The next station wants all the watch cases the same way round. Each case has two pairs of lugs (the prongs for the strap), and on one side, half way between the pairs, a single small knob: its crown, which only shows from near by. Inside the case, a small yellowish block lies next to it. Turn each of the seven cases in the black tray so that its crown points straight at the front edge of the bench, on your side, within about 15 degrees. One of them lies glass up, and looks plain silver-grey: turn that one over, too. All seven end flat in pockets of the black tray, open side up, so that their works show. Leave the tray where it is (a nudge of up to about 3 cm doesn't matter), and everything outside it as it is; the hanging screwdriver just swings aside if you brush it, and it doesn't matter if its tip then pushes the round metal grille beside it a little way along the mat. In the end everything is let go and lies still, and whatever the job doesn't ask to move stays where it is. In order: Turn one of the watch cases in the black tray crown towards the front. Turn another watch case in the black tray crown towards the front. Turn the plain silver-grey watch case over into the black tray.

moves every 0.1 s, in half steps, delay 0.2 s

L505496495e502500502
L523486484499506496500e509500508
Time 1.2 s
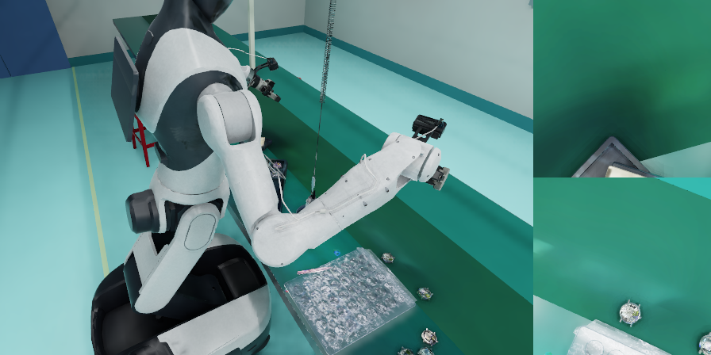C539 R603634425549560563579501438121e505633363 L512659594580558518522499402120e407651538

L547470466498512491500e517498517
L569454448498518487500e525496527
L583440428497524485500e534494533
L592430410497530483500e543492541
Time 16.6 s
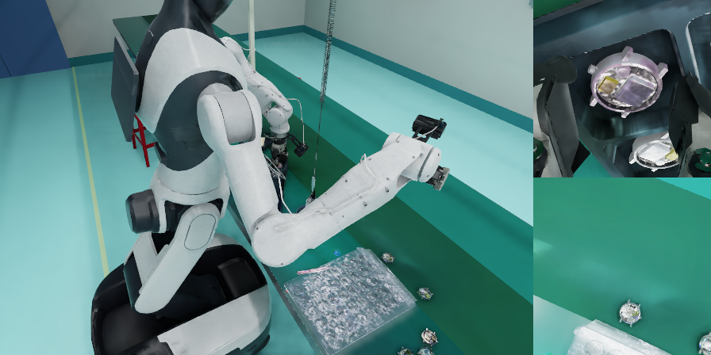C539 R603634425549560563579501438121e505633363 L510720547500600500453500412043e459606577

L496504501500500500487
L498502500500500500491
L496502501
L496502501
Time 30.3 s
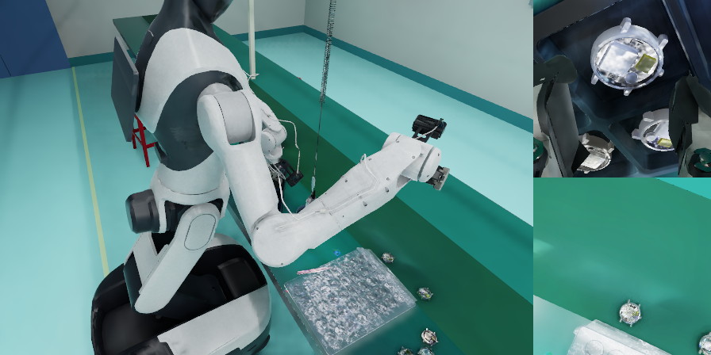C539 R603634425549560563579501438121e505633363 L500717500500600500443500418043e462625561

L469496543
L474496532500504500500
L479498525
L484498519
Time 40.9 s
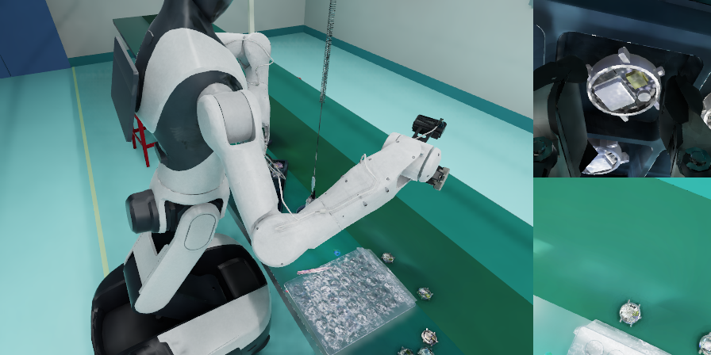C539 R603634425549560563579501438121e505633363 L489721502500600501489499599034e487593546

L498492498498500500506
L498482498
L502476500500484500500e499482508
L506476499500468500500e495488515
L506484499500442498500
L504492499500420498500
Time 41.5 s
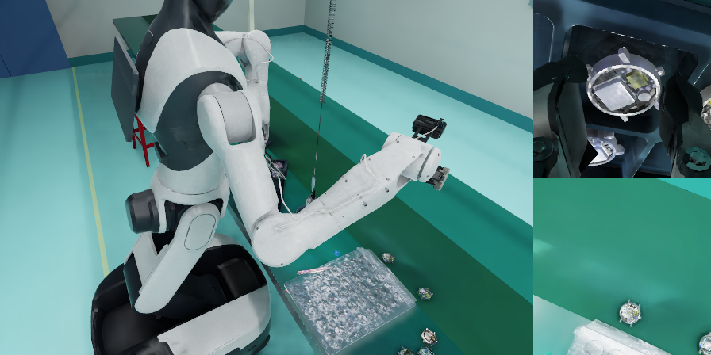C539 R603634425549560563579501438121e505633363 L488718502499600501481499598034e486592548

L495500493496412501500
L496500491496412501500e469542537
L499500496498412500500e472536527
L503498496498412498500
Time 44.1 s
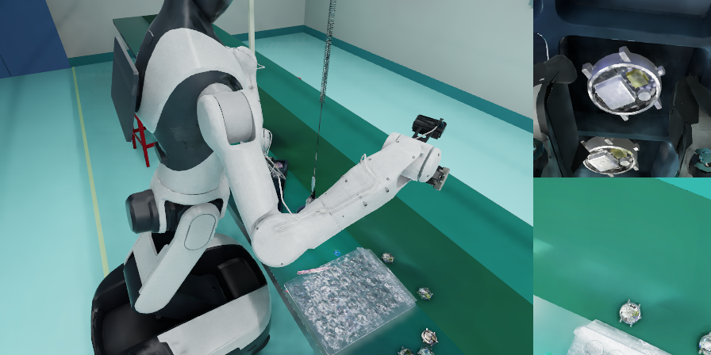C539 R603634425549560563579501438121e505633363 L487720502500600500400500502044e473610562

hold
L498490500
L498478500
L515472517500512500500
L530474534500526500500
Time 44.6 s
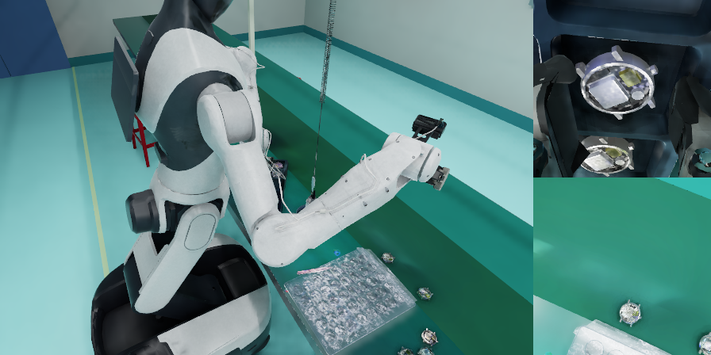C539 R603634425549560563579501438121e505633363 L486720502500600500400500502044e473609562

L543482555502528498500
L545490565502524498500
L540494556502516498500
L538494556502516498500
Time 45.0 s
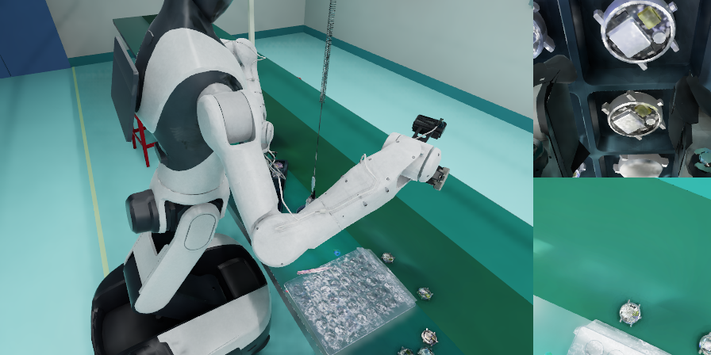C539 R603634425549560563579501438121e505633363 L491716508499600499402499519044e473603565

L542496559500522498500
L538498556502518498500
L533498549502514498500
L531498542502514500500
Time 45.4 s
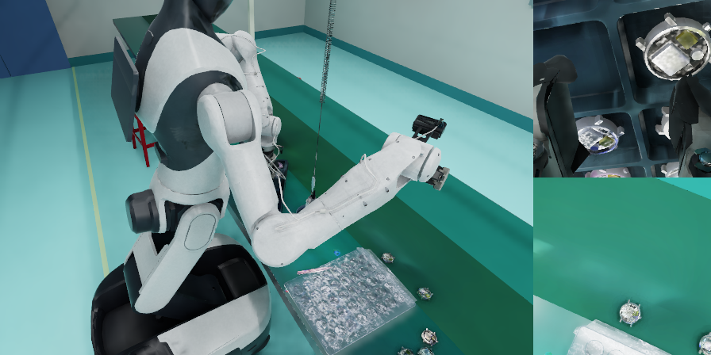C539 R603634425549560563579501438121e505633363 L498715519500600499406500533044e472598568

L528498544502512500500
L524498535500510498500
L519498528502508498500
L516498523502508500500
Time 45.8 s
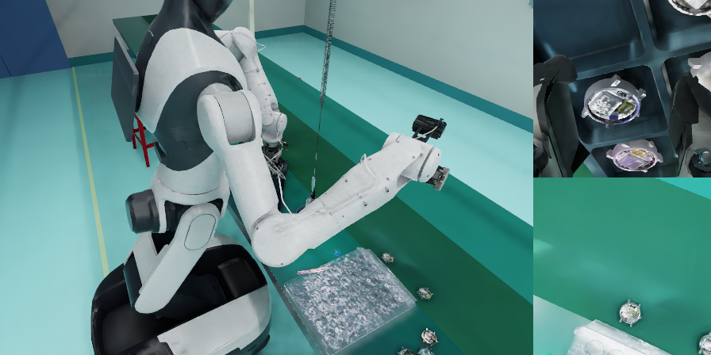C539 R603634425549560563579501438121e505633363 L504715527500600499410500543044e472595569

L515498519500510500500
L513498519500510498500
L511500516502508498500e514480488
L511500516502508500500e517478487
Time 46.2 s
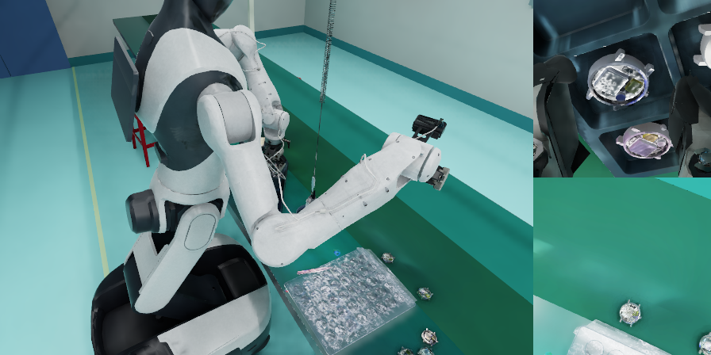C539 R603634425549560563579501438121e505633363 L506715530500600499413500549044e473593569

L513498517502510500500
L510498514502506498500
L505498507
L504498503
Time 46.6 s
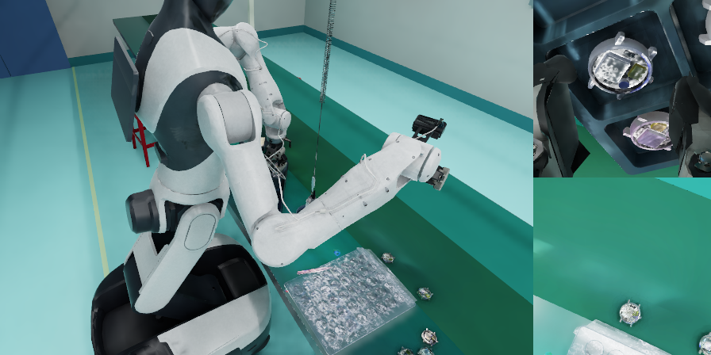C539 R603634425549560563579501438121e505633363 L508715532499600500416500554044e474591568

L504498503
L502498502
hold
hold
hold
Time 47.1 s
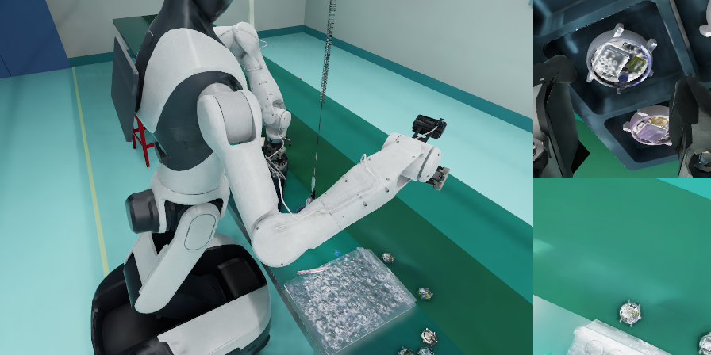C539 R603634425549560563579501438121e505633363 L508715533500600500416500554044e475591567

hold
L504514501500502500500
L506528499
L500526498
L496520497
L498518498
L498516498
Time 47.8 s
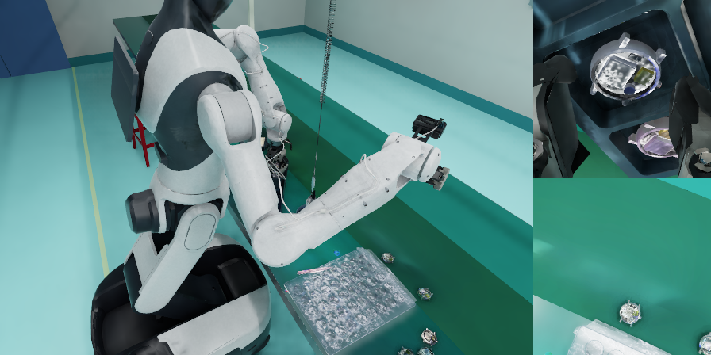C539 R603634425549560563579501438121e505633363 L509718533500600501416500555044e475593566

L496510499e508500491
L498506500500502502487e507496493
L500502502500502500487
L502500502500500500491
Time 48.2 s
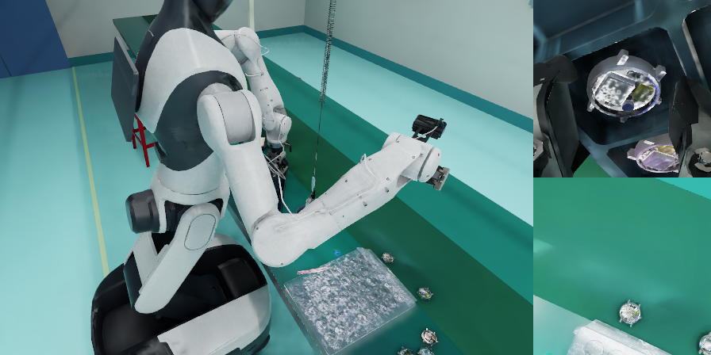C539 R603634425549560563579501438121e505633363 L509721532500600500416500555041e476594565

hold
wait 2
L500490500500500500506
L500482500
L500476498500484500500
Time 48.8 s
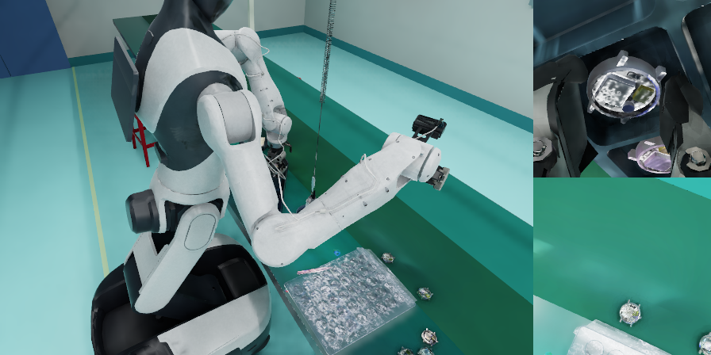C539 R603634425549560563579501438121e505633363 L509721533500600500417500555034e476594565

L503476496498468500500
L503484496498438500500
L503494496498412498500
L499502494498406500500
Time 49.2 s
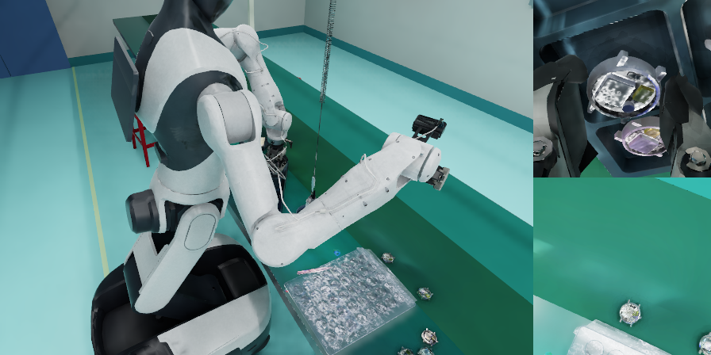C539 R603634425549560563579501438121e505633363 L508717533499600501408499539034e474593567

L495502493498406502500
L499502494498404500500
L501502496500404500500
L499502496500406500500
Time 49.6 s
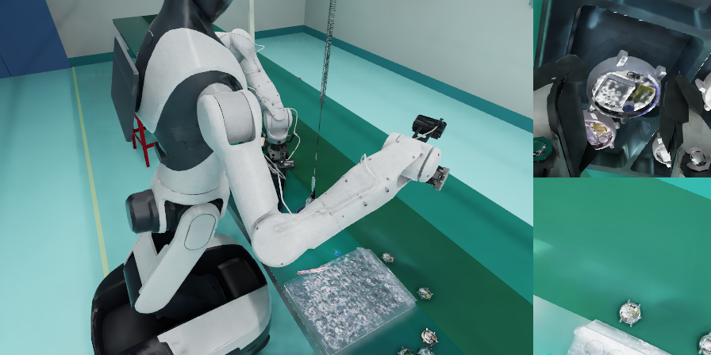C539 R603634425549560563579501438121e505633363 L507716532500600500404500472034e469598571

L499500496498406500500
L497500495498444500500
L497502495498486500500
L499500494
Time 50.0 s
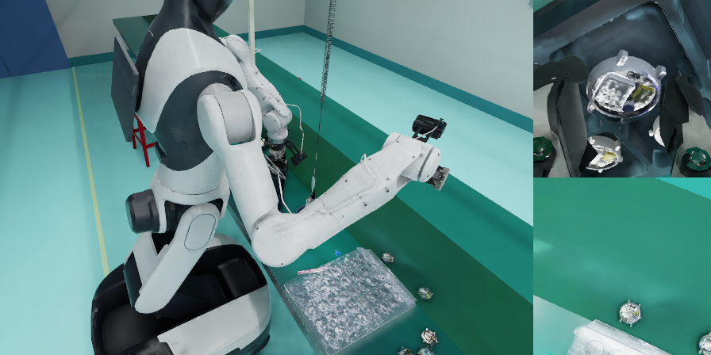C539 R603634425549560563579501438121e505633363 L507716531500600501441501419034e465603573

hold
hold
L498508498
L498516498
L498520500
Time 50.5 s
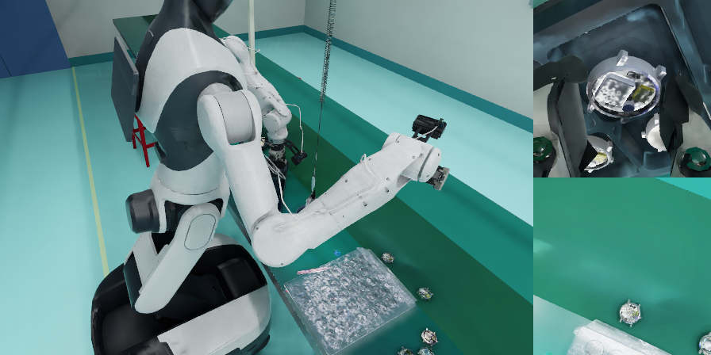C539 R603634425549560563579501438121e505633363 L507716530500600500443500418034e464604573

L498520498
L496516499
L498512500
L498508502500502502514
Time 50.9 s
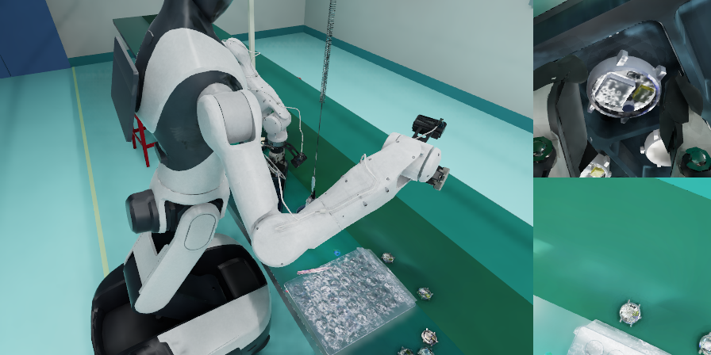C539 R603634425549560563579501438121e505633363 L507720530501600500443500418034e464606572

L498504500500502502509
L500502500500500500505
hold
hold
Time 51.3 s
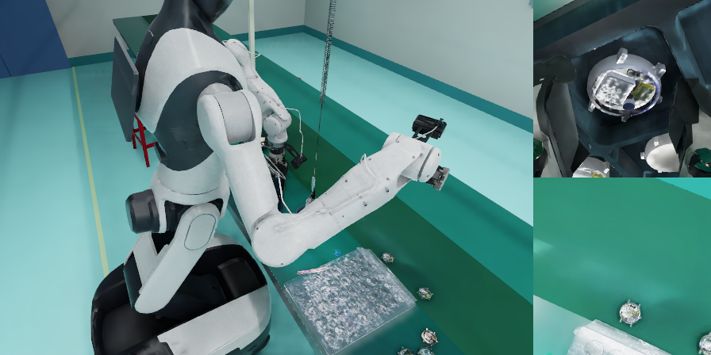C539 R603634425549560563579501438121e505633363 L507721530500600499443499418044e465607572

hold
L498490502
L498480502
L498476502500482500500
L496478501500466500500
L486482501500460500500
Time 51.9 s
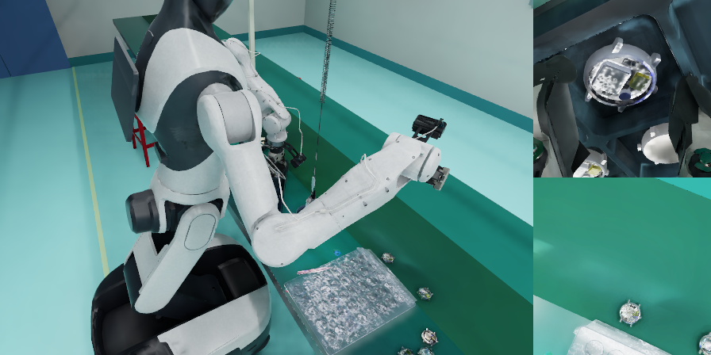C539 R603634425549560563579501438121e505633363 L506719530500600500445499417043e464606573

L474486499500460500500
L470490498498462500500
L470494498498462500500
L469496500498460500500
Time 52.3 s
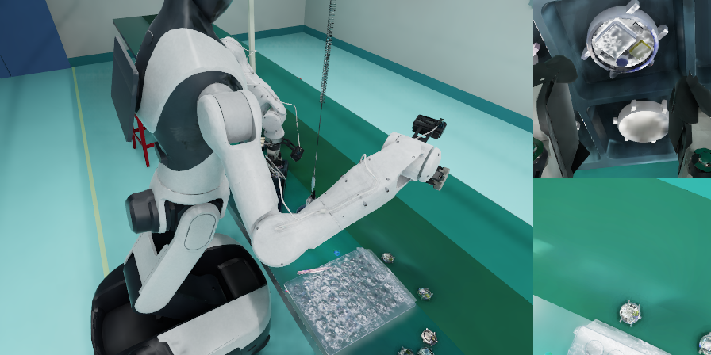C539 R603634425549560563579501438121e505633363 L503716530500600501470500405043e459606576

L470496498498460500500
L470496498498460500500
L472498499498464500500
L482498499498478500500
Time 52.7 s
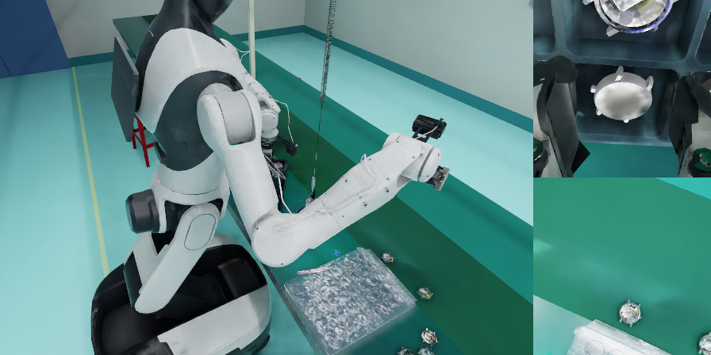C539 R603634425549560563579501438121e505633363 L497715531500600500499500400043e453609579

L486498497498482500500
L488498500500480500500
L484500499500480500500
L486498499498480500500
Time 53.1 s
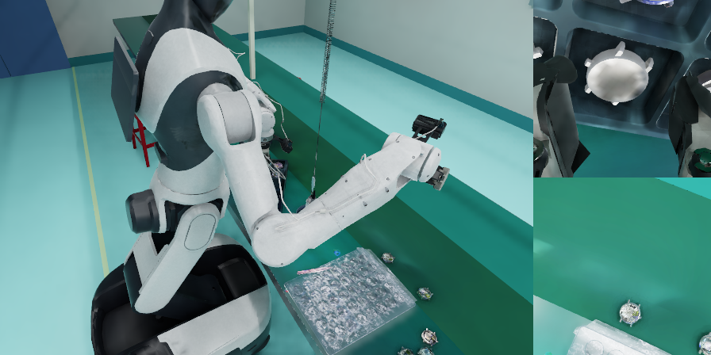C539 R603634425549560563579501438121e505633363 L494715530500600500517500401043e447611580

L486498499498472500500
L488498500500466500500
L491500496498476500500
L499498504502454500500
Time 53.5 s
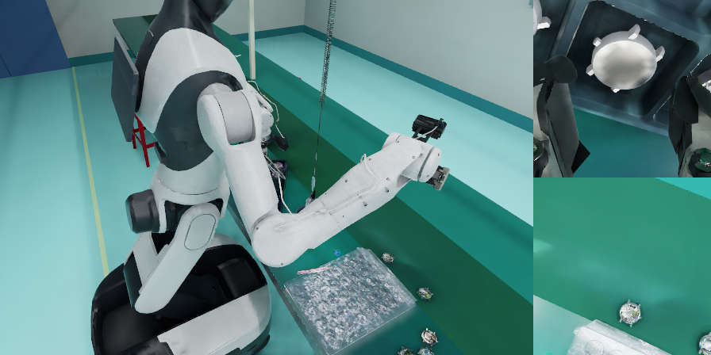C539 R603634425549560563579501438121e505633363 L491715530500600499535500406043e443613581

L503496505502420500500
L506496513506394501500e518478501
L501498518507374503500e486512501
L494498519509400506500
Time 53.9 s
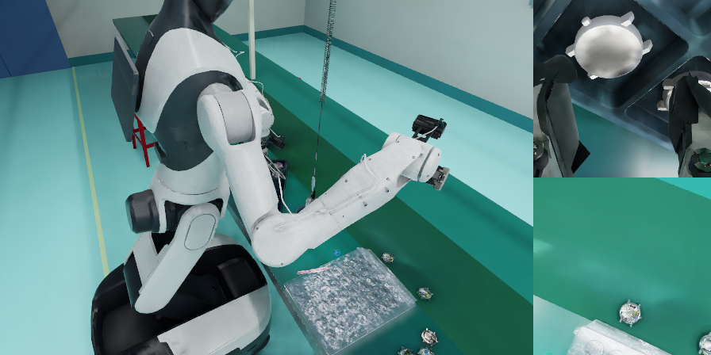C539 R603634425549560563579501438121e505633363 L492715528501600496563496423043e446610582

L486500522509430508500e484514501
L481500513505462507500
L497498507502492500500
L504498501
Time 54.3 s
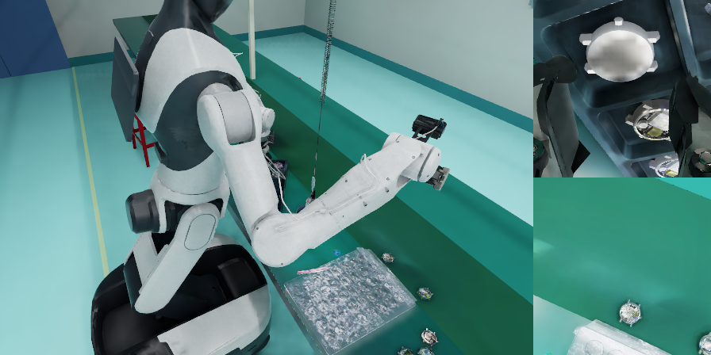C539 R603634425549560563579501438121e505633363 L492715530500600499589500455043e445611582

hold
hold
hold
L506512503500502500500
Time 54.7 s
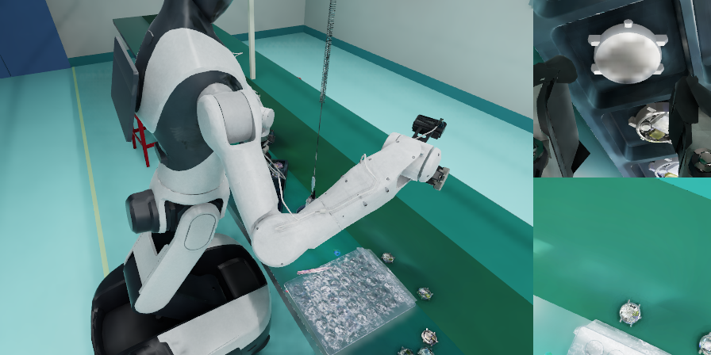C539 R603634425549560563579501438121e505633363 L492715530500600500590500457043e445611582

L507528503500504500500
L504522503
L496518499e532480494
L498518498e540476493
L503514507
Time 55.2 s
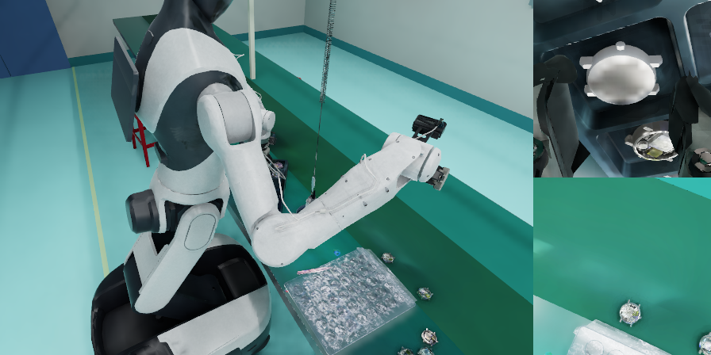C539 R603634425549560563579501438121e505633363 L492719529500600499590499456043e447611581

L501508504
L500504502500500500487e515488497
L500502500500500500487e515488497
L500500502502502500492
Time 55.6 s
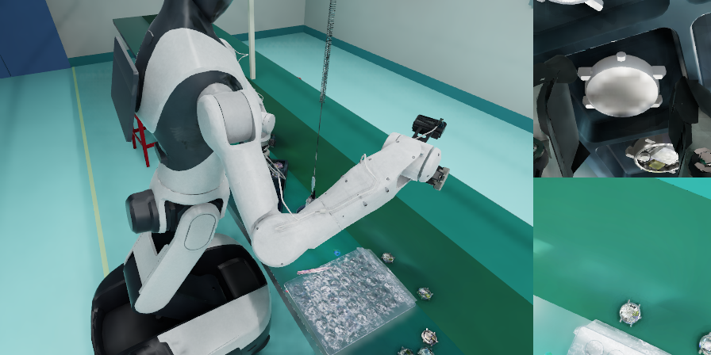C539 R603634425549560563579501438121e505633363 L493721530500600499589499455041e451608580

hold
hold
hold
L502490500500500500506
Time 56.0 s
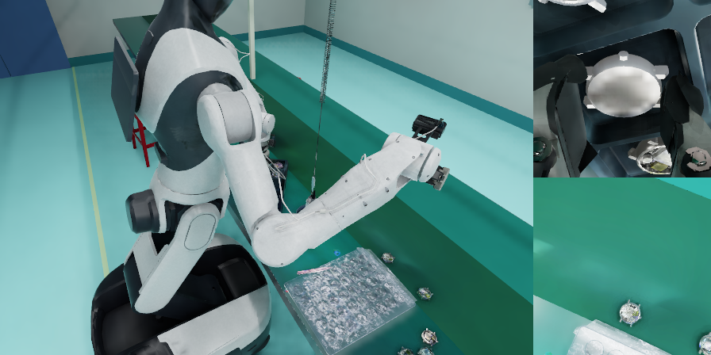C539 R603634425549560563579501438121e505633363 L492721530500600500589500455035e453607580

L500482500
L502476500500516500500
L502476500500532500500e535448498
L502484502500546500500e551438489
L503492507502558498500
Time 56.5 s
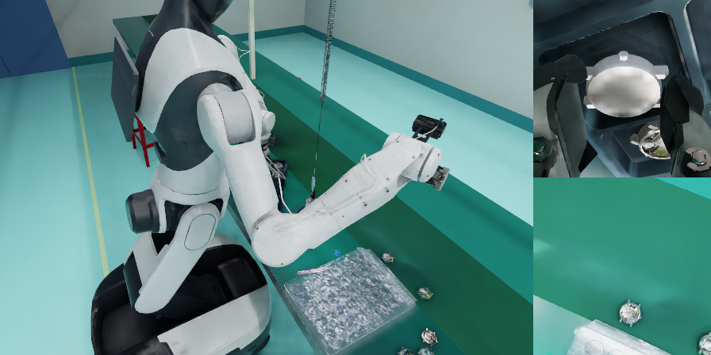C539 R603634425549560563579501438121e505633363 L492718530500600499586500448035e454604580

L499498506502534500500
L497500504502508500500
hold
hold
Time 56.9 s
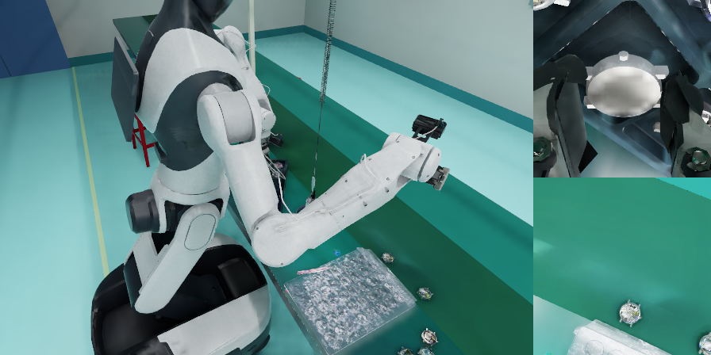C539 R603634425549560563579501438121e505633363 L492717530500600500568500427035e461596578

L496500499
L496500499
Le507494497
Le507494497
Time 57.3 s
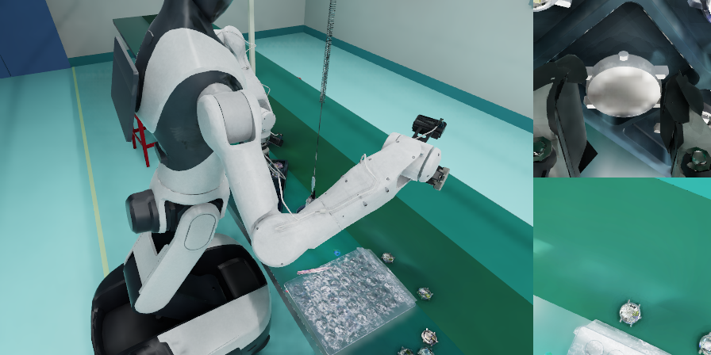C539 R603634425549560563579501438121e505633363 L492717530500600500568500427035e461596578

hold
hold
hold
R480512521502484498460 L510474492494506497500
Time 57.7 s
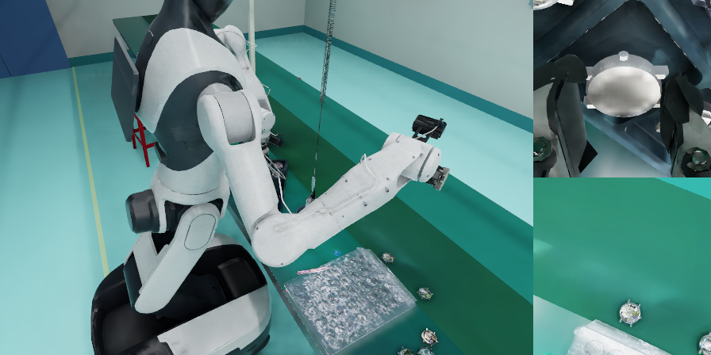C539 R603634425549560563579501438121e505633363 L492717530500600500568500427035e461595578

R462526540505470497460 L519450483491512494500
R455538546506470499460 L537444478491512492500
R452540548506476499465e478498488 L544450474493510493500e525450486
R452538550504476499476e478496486 L549452468493510493500e532450480
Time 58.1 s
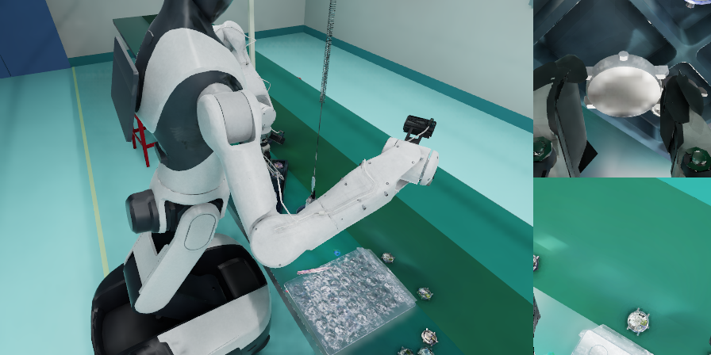C539 R598636430541558570586500449084e504634363 L494711528502600496564495423035e462591579

R466530530500484500489 L530470483497508495500
R468526531502486500500 L530474481496506497500
R459528543502480498500 L536470470494508497500
R452536552504474499500 L556460464493508493500
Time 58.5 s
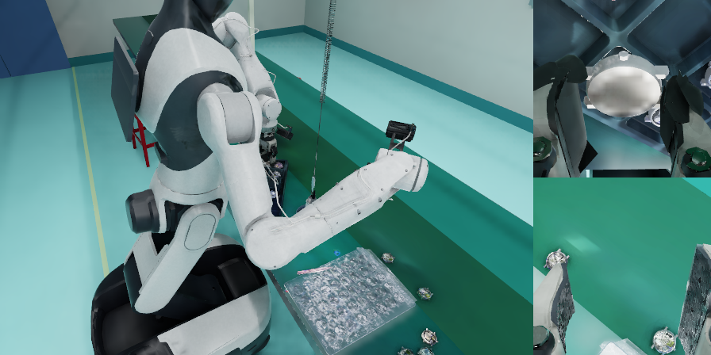C539 R589642439531555578593500463055e500635363 L501703522505599491559490420035e466583576

R469524533502484500500 L539474479495504495500e522474482
R472524531502486500500e497498495 L539476479495506495500e523472478
R464528542505480497500e498498498 L541474475497508495500
R454538550502476498500 L555468466495510493500
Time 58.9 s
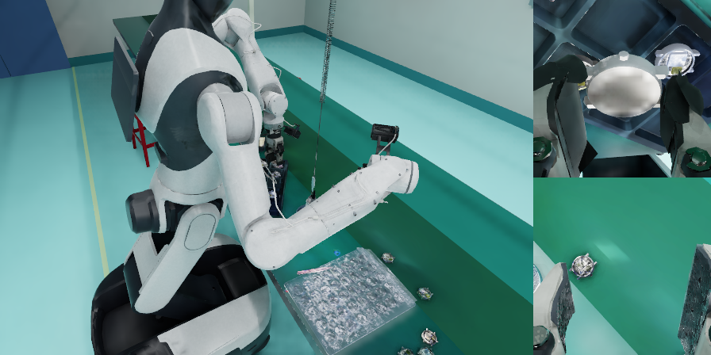C539 R582647446522553582597500475055e499636364 L508697517508599486555484418035e469580573

R472526531502486500500 L537478476495506495500
R473522534504486501500 L539478477495506495500
R467528545504480499500e511498504 L544474470495506495500
R457536555504476499500e515498505 L560464460493508493500
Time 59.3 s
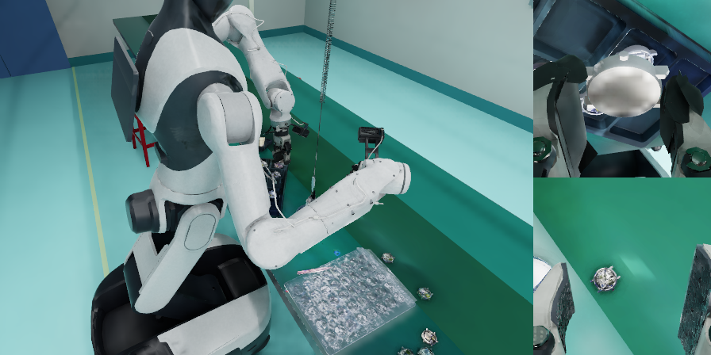C539 R575653455511551585599498489055e499637364 L516692511509598482550480415035e473577569

R474524532500484498500 L539478475495506495500
R477522534502484498500 L539478477497506495500
R473526548504480499500 L544476470495508495500
R465534558504476499500e542470494 L560468460493510493500
